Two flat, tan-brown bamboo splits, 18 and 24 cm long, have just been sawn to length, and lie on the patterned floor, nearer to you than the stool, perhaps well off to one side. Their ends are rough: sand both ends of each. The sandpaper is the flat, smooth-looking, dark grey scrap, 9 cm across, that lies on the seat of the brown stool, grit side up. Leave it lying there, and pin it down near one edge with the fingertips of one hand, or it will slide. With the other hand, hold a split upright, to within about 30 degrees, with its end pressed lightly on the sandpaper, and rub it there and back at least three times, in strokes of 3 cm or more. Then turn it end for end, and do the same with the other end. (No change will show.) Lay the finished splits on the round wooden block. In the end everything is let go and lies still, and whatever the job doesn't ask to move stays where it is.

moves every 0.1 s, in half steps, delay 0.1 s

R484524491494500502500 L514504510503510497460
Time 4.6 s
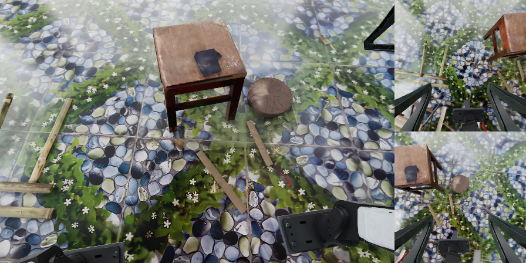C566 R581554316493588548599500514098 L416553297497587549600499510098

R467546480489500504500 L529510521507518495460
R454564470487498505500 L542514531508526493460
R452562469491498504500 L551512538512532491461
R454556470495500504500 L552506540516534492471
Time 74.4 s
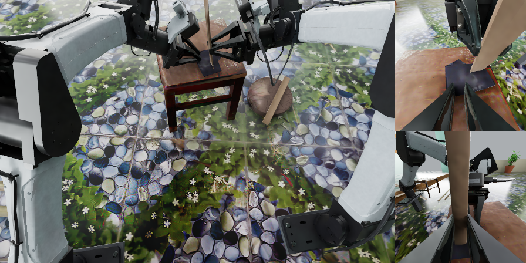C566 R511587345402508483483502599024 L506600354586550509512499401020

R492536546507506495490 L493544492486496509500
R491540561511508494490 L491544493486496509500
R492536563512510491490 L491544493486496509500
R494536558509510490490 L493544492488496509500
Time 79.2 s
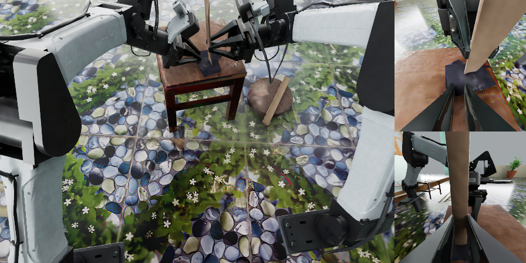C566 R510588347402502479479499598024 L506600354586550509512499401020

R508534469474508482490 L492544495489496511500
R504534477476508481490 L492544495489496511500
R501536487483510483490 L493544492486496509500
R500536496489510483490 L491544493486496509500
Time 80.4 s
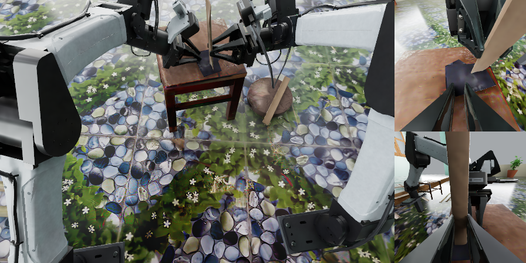C566 R511588345402502479479500598024 L506600354586550509512499401020

L493544492486496509500
L491544493489496511500
L491544493488496509500
L491544493486496509500
L491544493486496509500
L493544492486496509500
L492544495489496511500
L492544495489496511500
L491544493486496509500
L491544493486496509500
R513488501499504498490 L491544493488496509500
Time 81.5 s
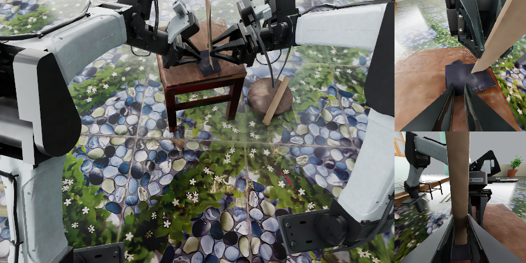C566 R511588345402502479479501598024 L506600354586550509512499401020

R524472502497508499490 L492544495489496511500
R552468497467516493490 L493544494489496511500
R576466492437522487490 L493544492486496509500
R584468491406526484490 L491544493486496509500
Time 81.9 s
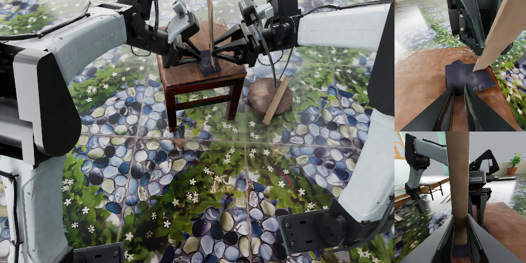C566 R514587344402502481482509598024 L506600354586550509512499401020

R578470492389526484490 L491544493486496509500
R558472484377522487490 L491544493488496509500
R547470482370520490490 L492544495489496511500
R533462485368518490490 L493544492486496509500
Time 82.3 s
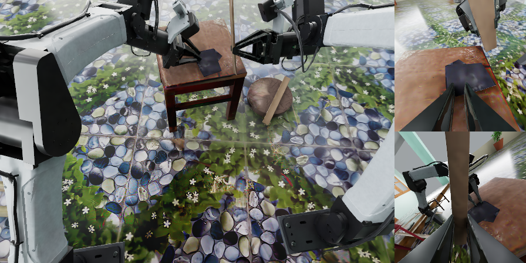C566 R526587345400504493497560580024 L506600354586550509512499401020

R524454489367516493490 L491544493486496509500
R512444493367514493490 L491544493487496511500
R504440494367514493490 L491544493489496511500
R492434497366510491490 L493544494489496511500
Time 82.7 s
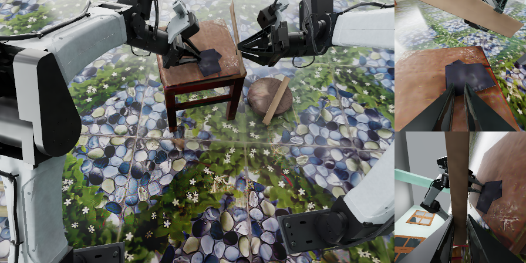C566 R528585345400506497505597524024 L506600354586550509512499401020

R483426500366508491490 L492544495489496511500
R472418504368506490490 L491544493488496509500
R462422502367504488490 L491544493486496509500
R458430501364504485490 L491544493486496509500
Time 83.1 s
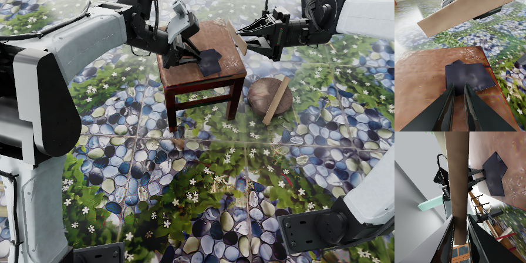C566 R525579347400509496509591459024 L506600354586550509512499401020

R458440503361504484490 L491544493486496509500
R458464503355506480490 L492544495489496511500
R458482501352508477490 L493544494489496511500
R456500497381504479490 L493544494488496509500
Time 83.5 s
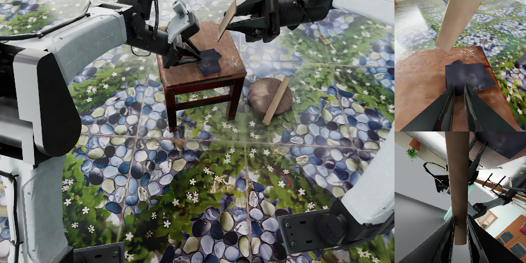C566 R517571348401512490514547413024 L506600354586550509512499401020

R456508496413500484490 L491544493486496509500
R471506498449500489490 L491544493486496509500
R487500501472500494490 L491544493486496509500
R501490502489502498490 L492544495489496511500
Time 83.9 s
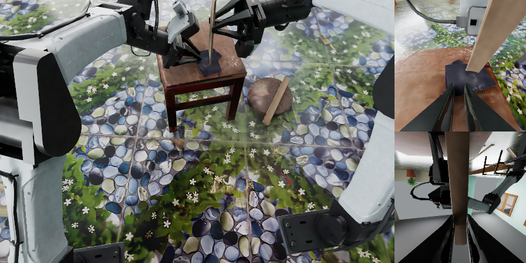C566 R510574347402514484517505402024 L506600354586550509512499401020

R505484502 L492544495489496511500
R504484500 L492544495488496509500
R504484500 L491544493488496509500
R504486499 L491544493486496509500
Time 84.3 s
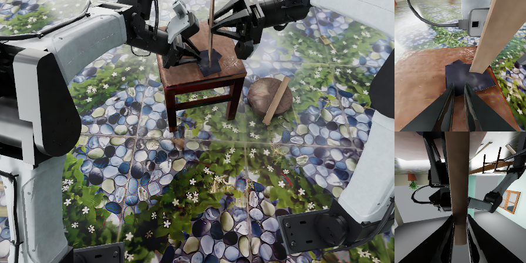C566 R510575347402514484516500401024 L506600354586550509512499401020

R504486499 L491544493486496509500
R501486497 L491544493486496509500
R501486497 L493544494489496511500
R500486496 L493544494489496511500
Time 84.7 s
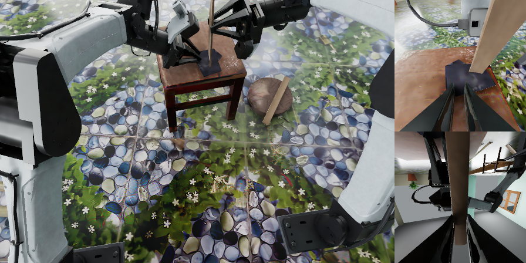C566 R510575348402514484516500401024 L506600354586550509512499401020

R502488495 L492544495489496511500
R502488495 L491544493486496509500
R501492497 L491544493486496509500
L491544493486496509500
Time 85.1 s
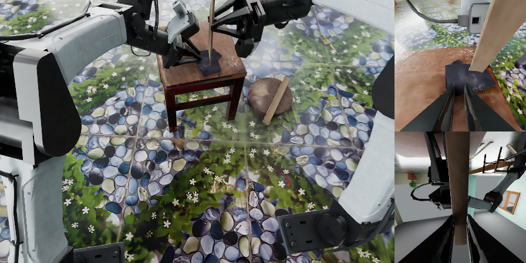C566 R510573347402514484516502401024 L506600354586550509512499401020

L492544495489496511500
L493544494489496511500
L492544495488496509500
L492544495488496509500
R501516497 L491544493486496509500
R500534496496498500490 L491544493486496509500
R501542497 L491544493486496509500
R500538500 L493544494489496511500
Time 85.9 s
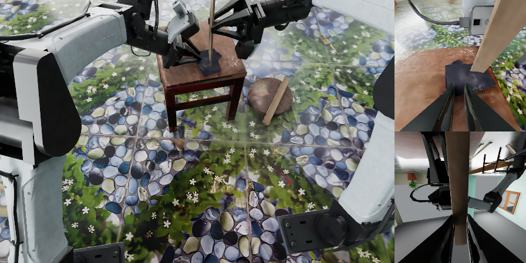C566 R510574347402514484517501401024 L506600354586550509512499401020

R501542502 L492544495489496511500
R499542503 L492544495488496509500
R496536519503500501490 L491544493486496509500
R493536533510500503490 L491544493486496509500
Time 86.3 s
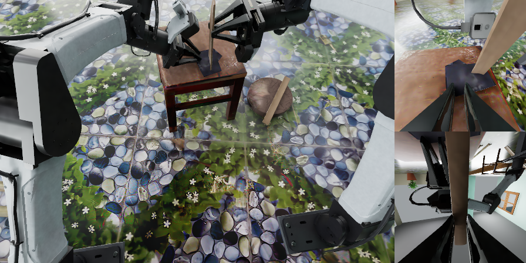C566 R510576346402514483517501401024 L506600354586550509512499401020

R490538553514502503490 L491544493486496509500
R487540571516502503490 L492544495489496511500
R487544573515502501490 L492544495489496511500
R490544568513504499490 L492544495489496511500
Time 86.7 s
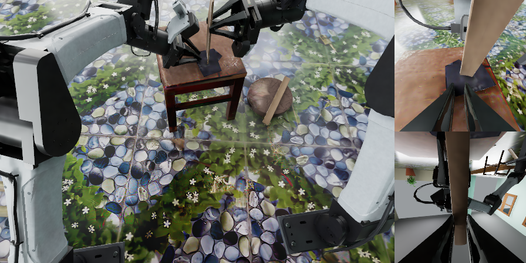C566 R509576353402512484517510402024 L506600354586550509512499401020

R500544528494504496490 L491544493488496509500
R509540495476502494490 L491544493486496509500
R514540465465502492490 L491544493486496509500
R518540442456502491490 L493544492487496511500
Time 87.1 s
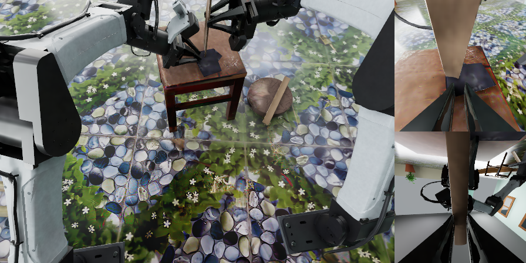C566 R509576354402511484517513402024 L506600354586550509512499401020

R516538436456502487490 L493544494489496511500
R510536447461502487490 L492544495489496511500
R498542488485502489490 L490544495489496511500
R489542521505502490490 L491544493486496509500
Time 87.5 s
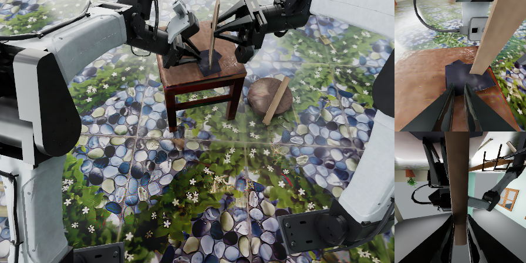C566 R512577346402509483517501402024 L506600354586550509512499401020

R482540554518504491490 L491544493488496509500
R478540577525504493490 L492544495489496511500
R479542574522504496490 L492544495489496511500
R483546567518504495490 L491544493486496509500
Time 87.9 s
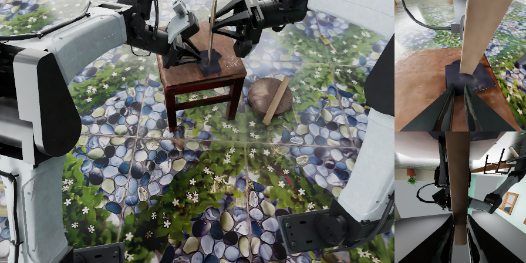C566 R510576352402511485516508402024 L506600354586550509512499401020

R492546524496502495490 L491544493486496509500
R502544493478502493490 L491544493486496509500
R507544461465500492490 L492544495489496511500
R510544436455500489490 L492544495489496511500
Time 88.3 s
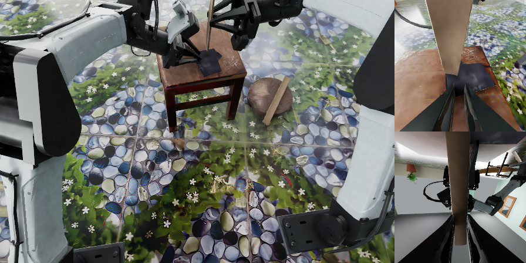C566 R510576355402510485516513402024 L506600354586550509512499401020

R509544434455500487490 L492544495489496511500
R506542442460500485490 L491544493488496509500
R496544484482502487490 L491544493488496509500
R488550519502502489490 L491544493486496509500
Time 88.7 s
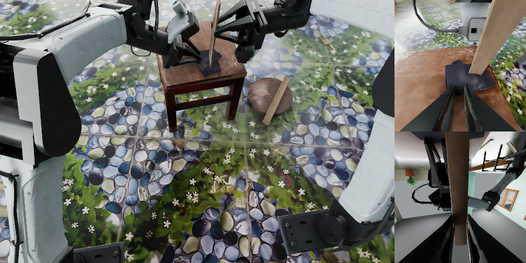C566 R512577347402509483517502402024 L506600354586550509512499401020

R481550550515504490490 L493544492486496509500
R476552573524504491490 L493544492486496509500
R478556577523504493490 L491544493487496511500
R481556569517504494490 L491544493487496511500
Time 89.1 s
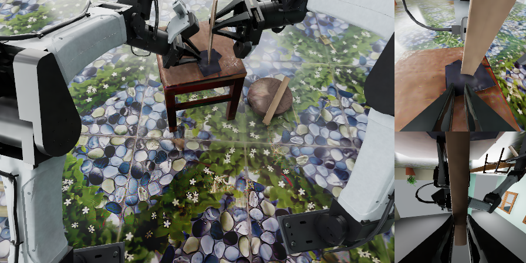C566 R510577352402510484517508402024 L506600354586550509512499401020

R493554526495504493490 L492544495489496511500
R502548493477502491490 L492544495489496511500
R508546460466502489490 L492544495489496511500
R511546438456502487490 L492544495488496509500
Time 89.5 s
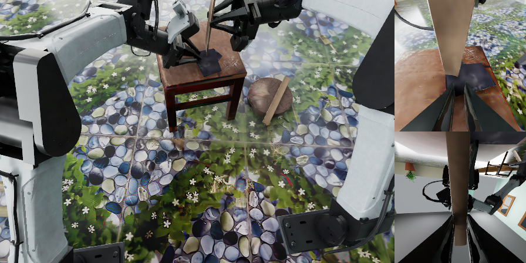C566 R510577355402509484517513402024 L506600354586550509512499401020

R509544434456502485490 L492544495489496511500
R505542447460502485490 L492544495489496511500
R496546489484502487490 L491544493486496509500
R487552522502504489490 L491544493486496509500
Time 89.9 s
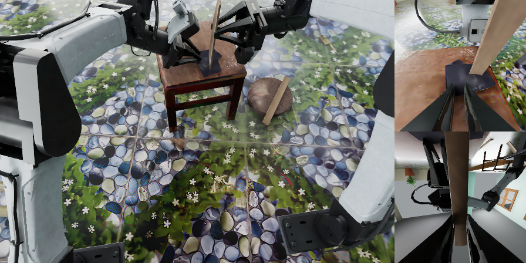C566 R512577346402508483517502402024 L506600354586550509512499401020

R481550552515504490490 L493544492487496511500
R478550577524506491490 L492544495489496511500
R477554581522506491490 L492544495489496511500
R482558571519504493490 L492544495489496511500
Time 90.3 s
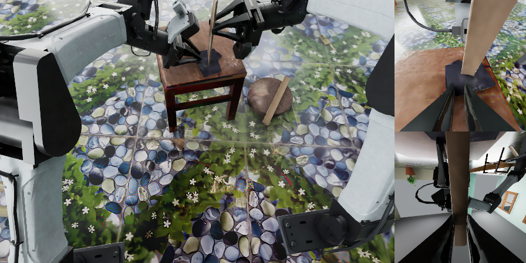C566 R511577351402510484517508402024 L506600354586550509512499401020

R492554529497502493490 L492544495489496511500
R502550493477502491490 L492544495489496511500
R507548463466502489490 L492544495488496509500
R509546452461502487490 L491544493486496509500
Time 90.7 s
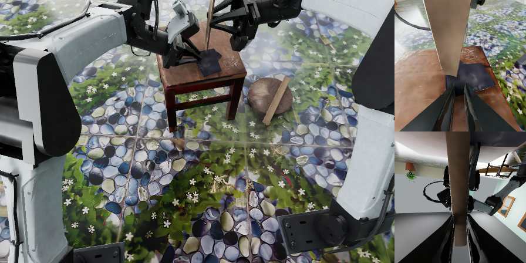C566 R510577355402509484517514402024 L506600354586550509512499401020

R507546450458502486490 L491544493487496511500
R504548464463502486490 L493544492487496511500
R501550470466502485490 L492544495489496511500
R500546472471502485490 L492544495489496511500
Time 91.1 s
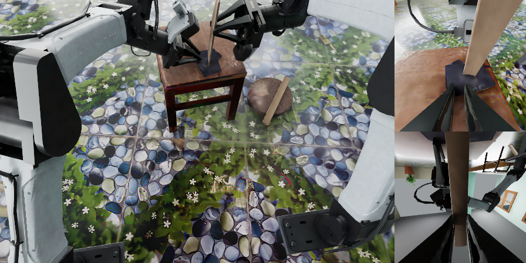C566 R512577349402508483518505402024 L506600354586550509512499401020

R499546470473502485490 L490544495489496511500
R499546475475502484490 L492544495489496511500
R496546489482502486490 L492544495489496511500
R492548501491504486490 L492544495489496511500
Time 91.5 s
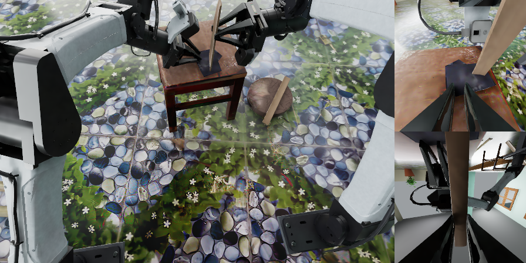C566 R512577346402508482518501402024 L506600354586550509512499401020

R490548508497504486490 L492544495489496511500
R488548513503504486490 L492544495489496511500
R488548513501504487490 L491544493486496509500
R489548511499504487490 L491544493486496509500
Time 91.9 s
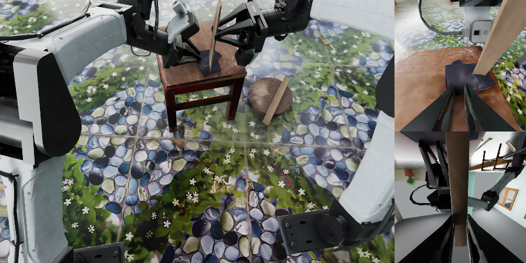C566 R512577346402508483518501402024 L506600354586550509512499401020

R489546511499502487490 L491544493489496511500
R491546510499502487490 L492544495489496511500
R500500500500500500490 L492544495489496511500
R500500500 L491544493486496509500
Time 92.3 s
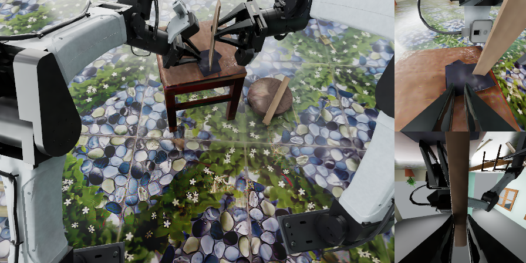C566 R512577346402509483518502402024 L507600354586550509512499401020

L491544493486496509500
L491544493487496511500
L492544495489496511500
L492544495489496511500
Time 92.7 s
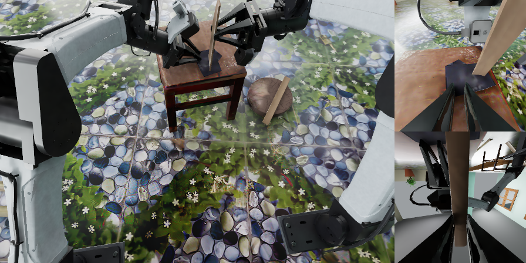C566 R512577346402508483518502402024 L507600354586550509512499401020

L492544495489496511500
L492544495489496511500
L492544495489496511500
L492544495489496511500
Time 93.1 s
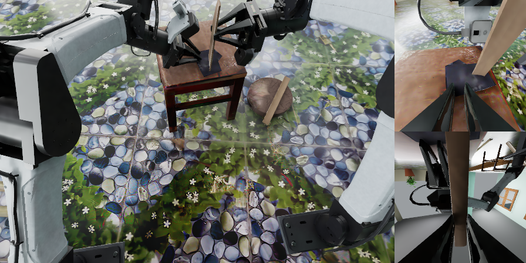C566 R512577346402508483518502402024 L507600354586550509512499401020

L491544493489496511500
L491544493487496511500
R520482503501506497490 L491544493486496509500
R539464507504512494490 L491544493486496509500
R554460507511518485490 L492544495489496511500
R567456509522522479490 L492544495489496511500
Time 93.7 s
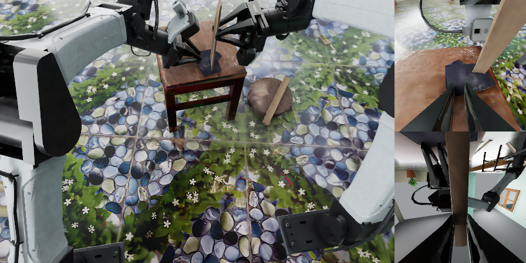C566 R515577346402512487514500401024 L507600354586550509512499401020

R564464510532520471490 L492544495489496511500
R555472509536516465490 L492544495489496511500
R550486509534510459490 L492544495489496511500
R552498508533506457490 L492544495489496511500
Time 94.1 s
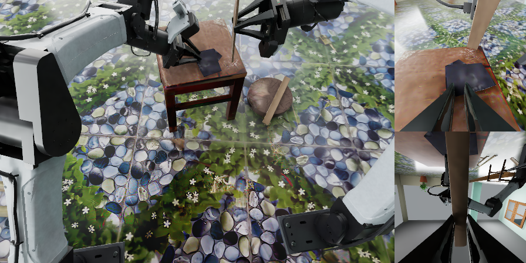C566 R524574348403526498505511401024 L507600354586550509512499401020

R559508508532502454490 L491544493486496509500
R563518508529500453490 L491544493487496511500
R565526507528496451490 L491544493489496511500
R566534509526492451490 L492544495489496511500
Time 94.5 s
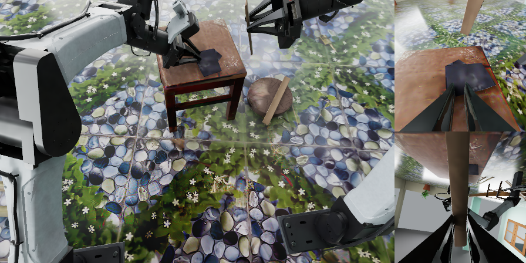C566 R532575350411546506507525403024 L507600354586550509512499401020

R566546511524488450490 L492544495489496511500
R568554515522484451490 L491544493489496511500
R568572517516480451490 L492544495489496511500
R569582519513478450490 L491544493486496509500
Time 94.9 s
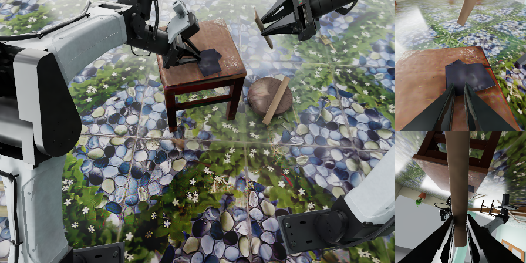C566 R541578351424564510518535408024 L507600354586550509512499401020

R567588517511476451490 L491544493486496509500
R566586516511474451490 L491544493486496509500
R563588519512472453490 L492544495489496511500
R564590521512470453490 L492544495489496511500
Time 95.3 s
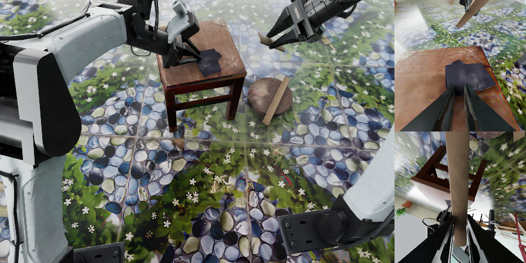C566 R549590353440580507536534413024 L507600354586550509512499401020

R548566518508478465490 L492544495489496511500
R546570519509476467490 L491544493488496509500
R545576522510474464490 L491544493487496511500
R538566520508478471490 L493544492487496511500
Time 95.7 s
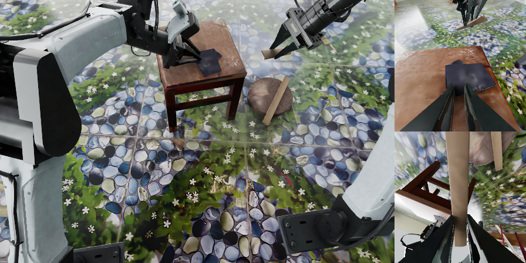C566 R556599355455589504551530419024 L507600354586550509512499401020

R537580518505476468490 L491544493486496509500
R539592517504474466490 L492544495489496511500
R531578514502478471490 L492544495489496511500
R527586513503476469490 L492544495489496511500
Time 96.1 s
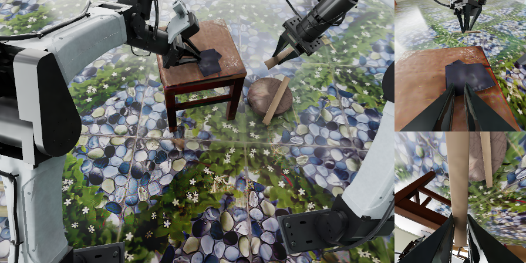C566 R561608357468595504563525426024 L507600354586550509512499401020

R525590516504472466490 L492544495489496511500
R520578514505476473490 L492544495489496511500
R521588516506476470490 L492544495489496511500
R523594517506474466490 L492544495489496511500
